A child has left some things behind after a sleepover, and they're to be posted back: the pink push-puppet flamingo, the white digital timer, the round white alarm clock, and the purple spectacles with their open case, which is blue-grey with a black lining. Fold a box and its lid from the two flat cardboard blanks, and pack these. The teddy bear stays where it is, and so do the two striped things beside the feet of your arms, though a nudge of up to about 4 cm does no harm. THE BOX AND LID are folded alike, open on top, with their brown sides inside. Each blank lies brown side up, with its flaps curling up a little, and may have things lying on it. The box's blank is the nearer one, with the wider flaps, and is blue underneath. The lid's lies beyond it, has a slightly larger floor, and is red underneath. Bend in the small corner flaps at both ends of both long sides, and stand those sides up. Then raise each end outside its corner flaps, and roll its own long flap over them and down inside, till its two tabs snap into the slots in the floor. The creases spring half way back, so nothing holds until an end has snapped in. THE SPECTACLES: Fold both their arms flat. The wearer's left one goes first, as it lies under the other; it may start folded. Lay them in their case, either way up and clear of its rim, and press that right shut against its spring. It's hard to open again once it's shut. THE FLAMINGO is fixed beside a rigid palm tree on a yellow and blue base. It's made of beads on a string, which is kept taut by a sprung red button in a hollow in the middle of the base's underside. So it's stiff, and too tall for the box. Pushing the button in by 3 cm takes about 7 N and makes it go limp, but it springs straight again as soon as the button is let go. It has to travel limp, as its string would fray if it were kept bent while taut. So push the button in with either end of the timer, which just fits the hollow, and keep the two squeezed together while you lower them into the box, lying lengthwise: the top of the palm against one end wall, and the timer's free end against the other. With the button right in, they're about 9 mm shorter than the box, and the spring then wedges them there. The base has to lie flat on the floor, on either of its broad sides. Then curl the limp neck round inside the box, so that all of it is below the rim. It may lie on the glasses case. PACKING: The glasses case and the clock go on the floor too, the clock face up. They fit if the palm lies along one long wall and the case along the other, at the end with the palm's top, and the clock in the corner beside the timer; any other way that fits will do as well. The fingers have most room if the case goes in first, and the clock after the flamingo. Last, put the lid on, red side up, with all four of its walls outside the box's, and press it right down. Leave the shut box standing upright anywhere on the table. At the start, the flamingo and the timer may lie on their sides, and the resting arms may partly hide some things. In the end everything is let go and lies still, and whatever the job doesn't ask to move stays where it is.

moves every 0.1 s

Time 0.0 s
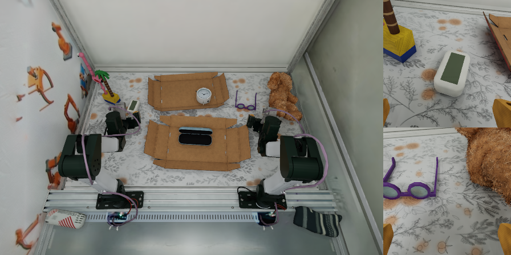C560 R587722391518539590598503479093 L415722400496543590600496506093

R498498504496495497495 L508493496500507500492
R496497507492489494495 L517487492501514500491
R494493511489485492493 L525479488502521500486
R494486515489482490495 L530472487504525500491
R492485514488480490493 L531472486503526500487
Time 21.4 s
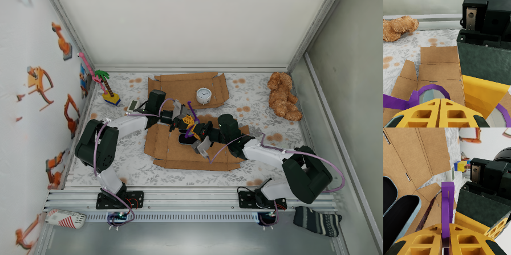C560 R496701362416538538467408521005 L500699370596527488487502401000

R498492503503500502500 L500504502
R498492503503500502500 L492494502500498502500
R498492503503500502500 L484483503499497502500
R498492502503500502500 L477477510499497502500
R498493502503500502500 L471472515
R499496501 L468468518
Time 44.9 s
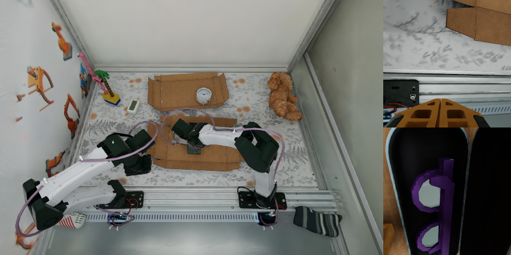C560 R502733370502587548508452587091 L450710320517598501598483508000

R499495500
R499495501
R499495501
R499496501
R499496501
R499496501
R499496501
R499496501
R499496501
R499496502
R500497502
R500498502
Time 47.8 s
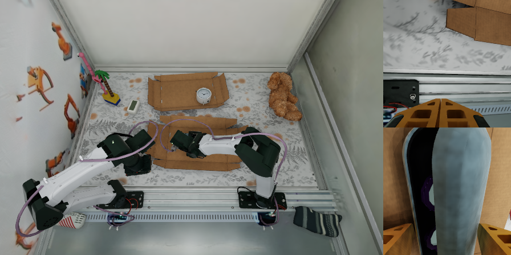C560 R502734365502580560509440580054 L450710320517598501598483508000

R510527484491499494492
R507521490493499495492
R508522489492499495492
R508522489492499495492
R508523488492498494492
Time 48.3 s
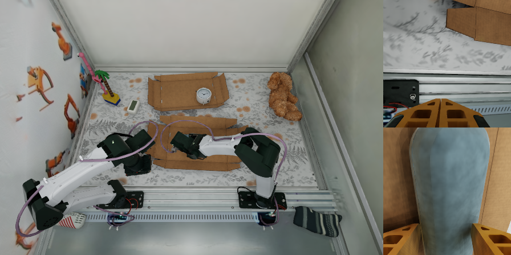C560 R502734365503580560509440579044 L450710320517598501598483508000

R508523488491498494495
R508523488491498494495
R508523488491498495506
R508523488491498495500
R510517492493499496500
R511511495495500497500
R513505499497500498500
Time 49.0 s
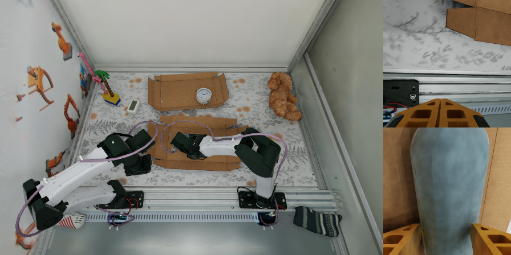C560 R502734365502579561509439579043 L450710320517598501598483508000

R513500502499501499500
R511501501
R508501502498500499506
R505501503
R504502503
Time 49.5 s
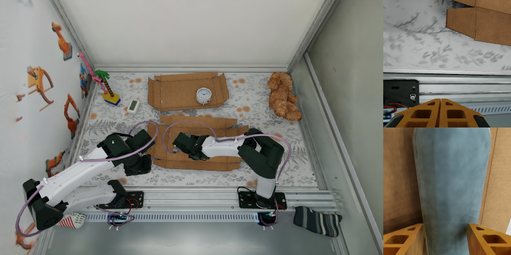C560 R504733364502579561510439579037 L450710320517598501598483508000

R504502503
R504502503
R504502503
R504502503
R504502503
R504502503
R503502502
R502502501
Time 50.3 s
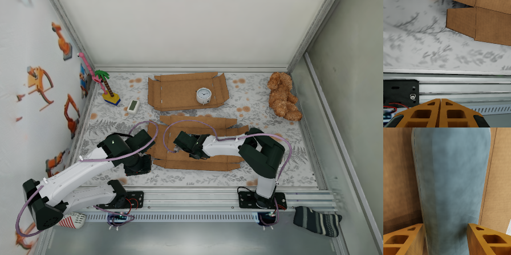C560 R504733365502580560509440579037 L450710320517598501598483508000

R501502500
R501502500
R502501500498500499514
R503499501496501498511
R502498501495500498517
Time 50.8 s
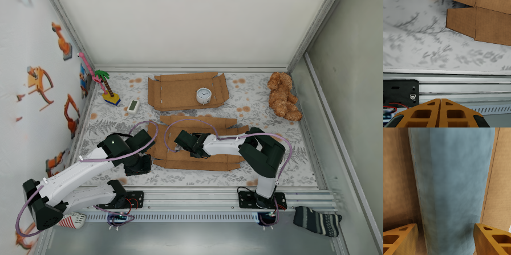C560 R506734365503581558509442581051 L450710320517598501598483508000

R498495500495499499511
R495493500495499501518
R494493500495499501512
R493477490492499501495
R491461479490498501489
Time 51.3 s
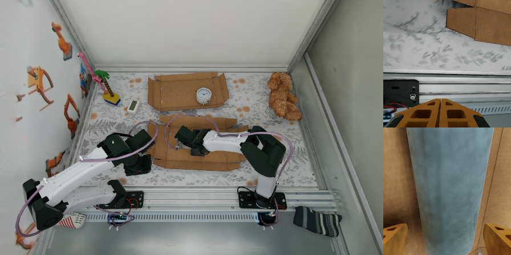C560 R506731365504586551509449585063 L450710320517598501598483508000

R495464466494496505484
R503474456498495508489
R509490447501494508494
R509502460500496505500
R506503465501497506489
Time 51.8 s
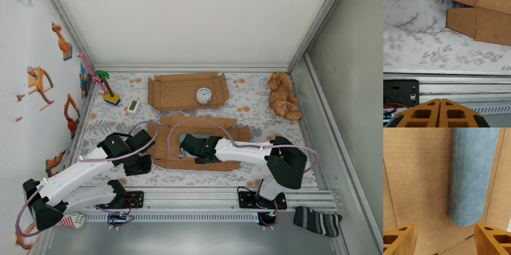C560 R509724350495587550506451587048 L450710320517598501598483508000

R504499466503497509490
R505496462505497511495
R499494470505497511500
R497493478506500511489
R498495483506501510489
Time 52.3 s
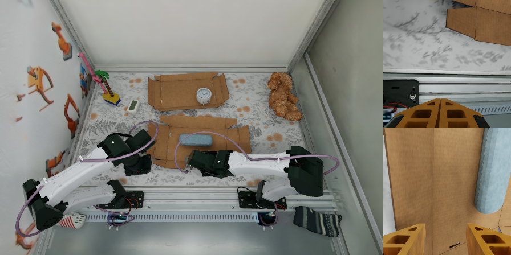C560 R513724337485585550504450586033 L450710320517598501598483508000

R499495482506500508495
R499494485506500508500
R498494489506501507500
R499495491505502507500
R498496493505502506500
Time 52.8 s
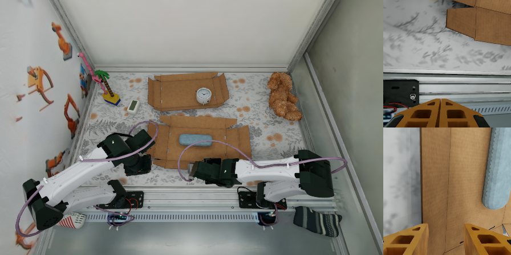C560 R514724330480583552504447585030 L450710320517598501598483508000

R499496493504501506500
R499496493504501506500
R499495493504501506500
R497495495504501505500
R497496498504502504500
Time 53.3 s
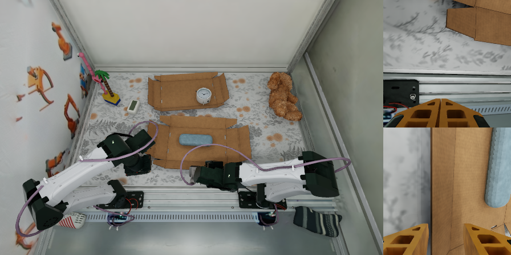C560 R514723328477581553505446584030 L450710320517598501598483508000

R497497500504502503500
R498497500503502503500
R498498500503501502500
R498498500503501502500
R498498500503501502500
R497498500503501502500
R497498500503501502500
R498498500503501502500
R498498500503501502500
R498498500503501502500
R497498500503501502500
R497498500503501502500
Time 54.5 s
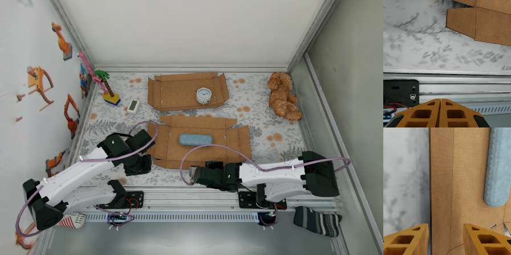C560 R514723328477581554506446584030 L450710320517598501598483508000

R498498500503501502500
R498499500502501502500
R498499500
R497499500
R497498500
R497498500
R497498500
R497498500
R497498500
R497498500
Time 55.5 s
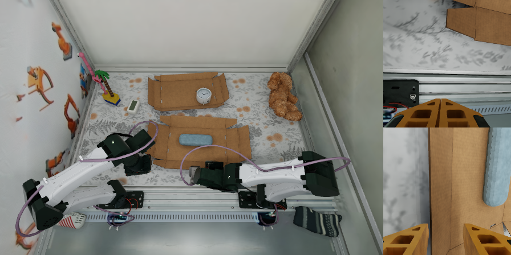C560 R514723328477580555506445583030 L450710320517598501598483508000

R498499500
R498499501
hold
hold
R499509504507500500500
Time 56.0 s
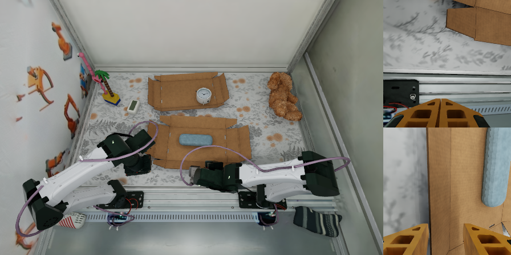C560 R514723328476579556508444582030 L450710320517598501598483508000

R500517508513500500500
R500523510517500500500
R498521512517500500500
R494514512516500502500
R491505510512500503500
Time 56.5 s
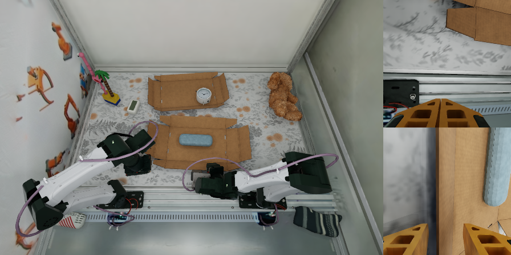C560 R516731330478569569506431572030 L450710320517598501598483508000

R492503508511499502500
R494503507510499501500
R497507506509499499500
R498509506509499498500
R498508506509499498500
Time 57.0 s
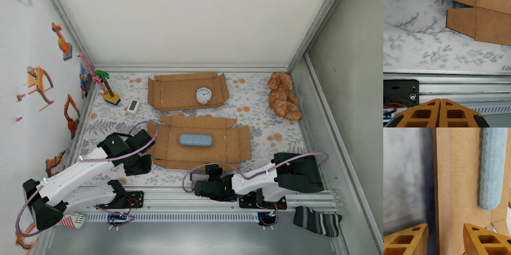C560 R515733332476561575507424564030 L450710320517598501598483508000

R498508505509499498500
R498505504507499499500
R499505503504499498500
R501506501501499497500
R502506500501499496500
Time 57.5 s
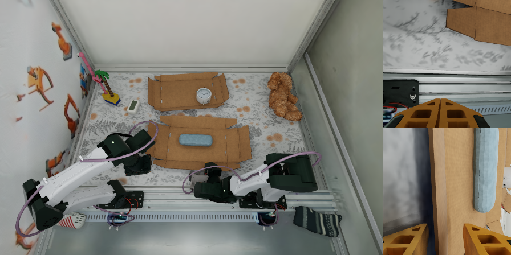C560 R514733333475555579509420559030 L450710320517598501598483508000

R503506500500499496500
R503507500500499495500
R503507500500499495500
R503507500500499495500
R503507500500499495500
R503507500500499495500
R503507500500499496500
R503507499499499496500
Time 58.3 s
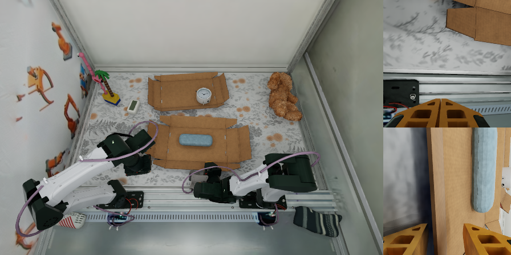C560 R513733334475554580510419558030 L450710320517598501598483508000

R503507499499499495500
R503507499499499495500
R503507499499499495500
R503507499499499495470
R503507499499498496470
R503506499499498496490
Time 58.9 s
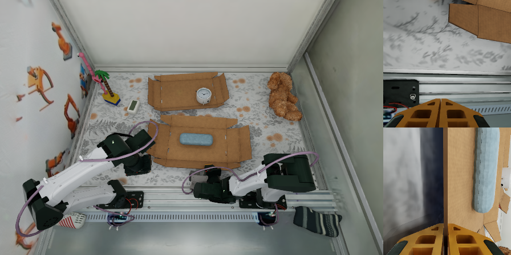C560 R514733334476554581507418557002 L450710320517598501598483508000

R502505498498499498500
R501505498
R501505498
R501505498
R501505498
R501505498
R501505498
R501505498
R501505498
R501504498
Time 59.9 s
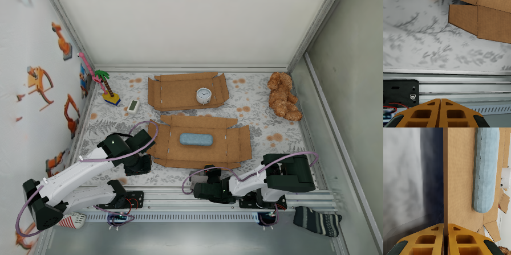C560 R514734334476554581506418557002 L450710320517598501598483508000

R501504499
R503503501491499499498 L508505501
R505501503485499498498 L516510502500500499500
R505501502486499498498 L515510503
R504500501482498498498 L511507503
R503500499480497498498 L505506502
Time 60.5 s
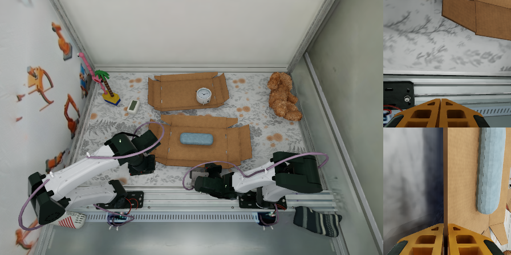C560 R514733335476562574507425566002 L453712320516599500598484507000

R503498500476496499498 L503505500
R504499498475495498498 L502505500
R504499496474494497498 L501505499
R504499494474494497498 L500505499
R505498494474493497498 L500505499
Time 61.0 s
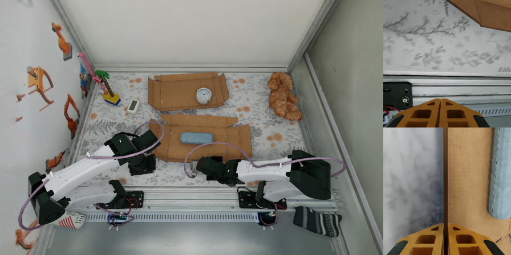C560 R515732338474580555508445583002 L453712320517599500598483508000

R505498493474492497498 L500505499
R506499492473491497498 L500505499
R506500491473490496498 L500505499
R504501491472489496498 L500504499
R504501490471487496498 L501501500
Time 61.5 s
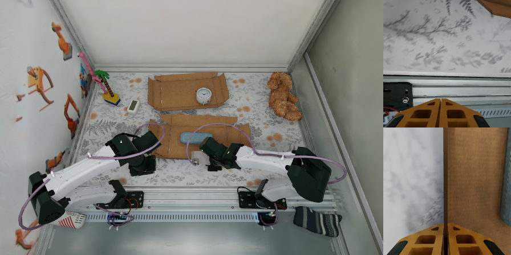C560 R515731341472591529507472596002 L453713320516599500598484508000

R504501489471486496498
R505501486471486496498
R506501484471485495498
R508502482470485495498
R509502479476486496498
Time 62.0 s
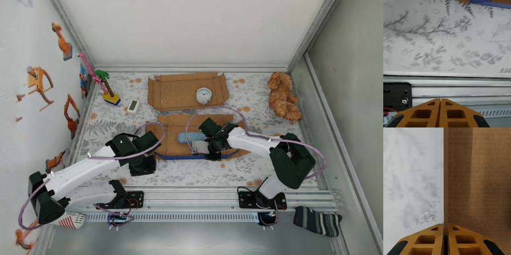C560 R514731345471596501501499600002 L453713320516599500598484508000

R511502476482488496498
R512502476488490497498
R511502477489493497498
R510502479490494497498
R510502480490495497498
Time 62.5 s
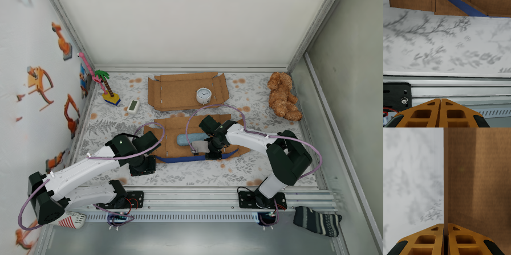C560 R514731344471596495495504600002 L453713320517599500598483508000

R510502480490496497498
R510502481490496497498
R510502480490496497498
R510502480490496497498
R510502480490496497498
R510502480490496497498
R510502480490496497498
R509502481491497497498
R508502484492498497498
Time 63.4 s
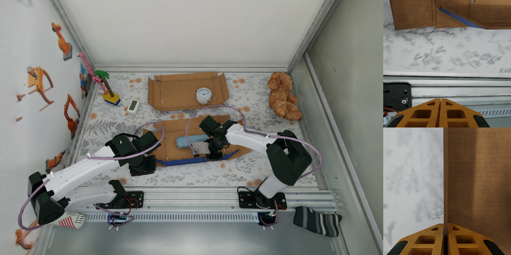C560 R515731341472595491492507599002 L453713320517599500598483508000

R507502488494499497498
R507502491495500497498
R507502492496500497498
R506502492496501497498
R506502492496501497498
R506502493496501497498
R507502493496501497498
R507502493496501497498 L508511507
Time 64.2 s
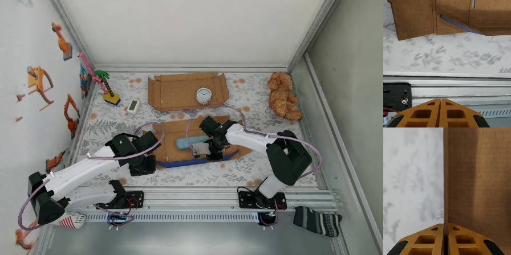C560 R515731340472595489490509599002 L454713320517599501598483508000

R506502493496501497498 L517522513
R506502492496501497498 L522530518
R506502492496501497498 L518538513
R506502493496501497498 L513542508
R506502493496501497498 L509542503502500497500
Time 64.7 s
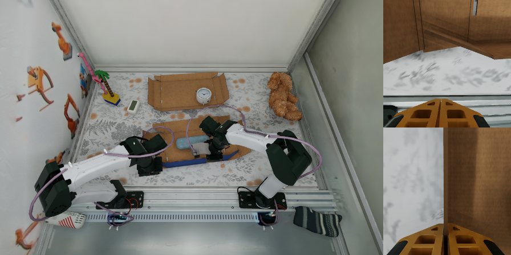C560 R515731340472595489490509599002 L457726322515599499599485508000

R507502493496501497498 L507531507
R506502493496501497498 L507521513502499498500
R506502493496501497498 L506510520502499498500
R506502492496501497498 L502506524
R506502492496501497498 L498505525
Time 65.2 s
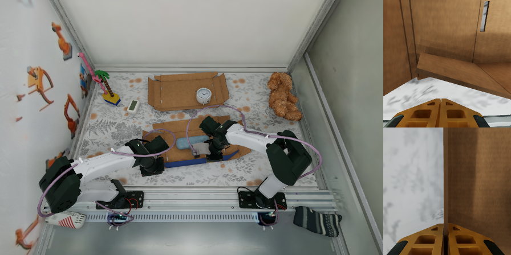C560 R515731340472595489490509599002 L458734327516599501598484511000

R506502493496501497498 L499502525
R507502493496501497498 L504496527501503499500
R507502493496501497498 L509491530501504499500
R506502492496501497498 L511488531501504498500
R506502492496501497498 L510488531500503498500
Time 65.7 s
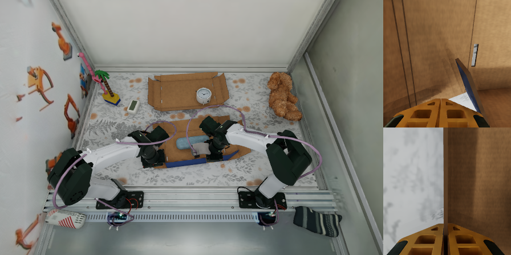C560 R515731340472595489490509599002 L459733336515599502598485511000

R506502493496501497498 L506469521500503499500
R507502493496501497498 L505451511499503499500
R506502493496501497498 L499459509500511499500
R506502492496501497498 L490476509501517499500
R506502492496501497498 L483493509501523500500
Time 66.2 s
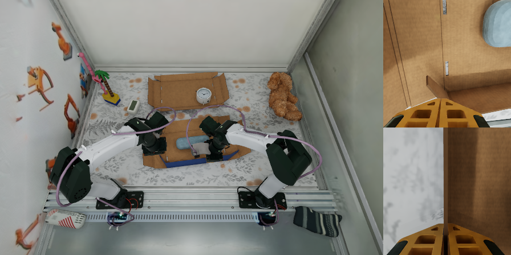C560 R515731340472595489490509599002 L461721345518598507598482503000

R507502493496501497498 L485497511503526499500
R507502493496501497498 L490496514504529497500
R506502493496501497498 L494496515505531496500
R506502492496501497498 L495496518505531495500
R506502492496501497498 L497496520505532494500
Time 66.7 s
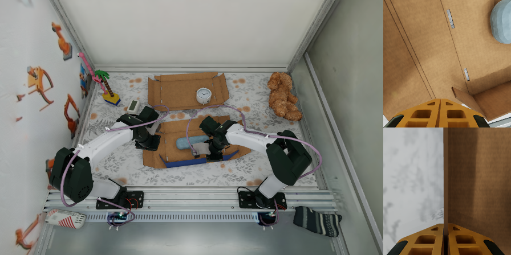C560 R515731340472595489490509599002 L454721351519598507595483474000

R506502493496501497498 L498496522506532494500
R507502493496501497498 L499496522506532493500
R507502493496501497498 L500495523507532492500
R506502493496501497498 L501495524507532492500
R506502492496501497498 L501495525508532492500
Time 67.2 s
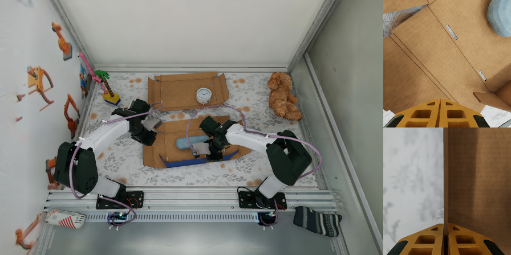C560 R515731340472595489490509599002 L450721358524597505581483444000

R506502492496501497498 L500495524508532491500
R506502493496501497498 L499496523507531491500
R507502493496501497498 L499496523507531491500
R506502493496501497498 L500496522507532491500
R506502492496501497498 L500496521507532491500
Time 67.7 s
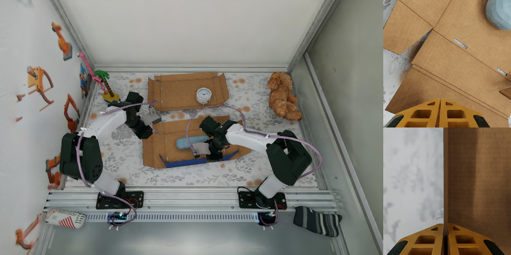C560 R515731340472595489490509599002 L447721368530595505557486419000

R506502492496501497498 L499496520506531491500
R506502493496501497498 L498497518505531491500
R507502493496501497498 L497497516504531491500
R506502493496501497498 L497498514504531491500
R506502492496501497498 L497498513503531491500
